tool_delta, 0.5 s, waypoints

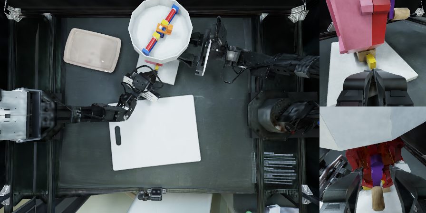R 60 544 211, -96 14 23, 26 18 95, 42. L -15 674 158, 53 38 76, 82 -1 -57, 0. Camera 701, 1 100 3, 100 -1 0

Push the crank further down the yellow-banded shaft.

R495498505501499500458 L488497502502500499500
